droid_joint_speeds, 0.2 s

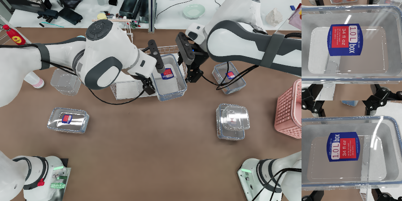R joints 37 -5 0 -122 27 124 -82, 392 -121 306, -11 39 -92, 96 28 1, 88. L joints -34 0 -21 -123 -11 144 27, 354 4 302, 12 -37 -92, -96 -29 -1, 88. Camera 1 4 909, 40 1 -91, 1 -100 0

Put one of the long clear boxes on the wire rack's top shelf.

[-0.15, 0.47, -0.12, 0.57, -0.03, -0.03, 0.20, 0.00, 0.22, 0.61, 0.17, 0.81, -0.08, -0.39, 0.85, 0.00]
